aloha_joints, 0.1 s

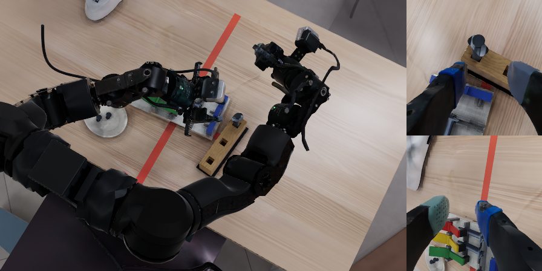R joints 56 25 -27 32 77 17 -63, 462 -136 199, 43 65 -63, 13 -73 -67, 26. L joints -32 -8 49 83 -31 -21 50, 305 -113 166, 26 -69 -68, -93 -36 1, 33. Camera -54 -264 1370, 23 13 -96, 48 -88 0
[-0.552, -0.142, 0.862, 1.447, -0.532, -0.375, 0.881, 0.36, 0.986, 0.433, -0.465, 0.550, 1.338, 0.305, -1.106, 0.28]

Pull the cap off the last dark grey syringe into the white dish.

[-0.573, -0.106, 0.875, 1.368, -0.503, -0.378, 0.836, 0.37, 0.990, 0.429, -0.457, 0.546, 1.343, 0.310, -1.107, 0.28]
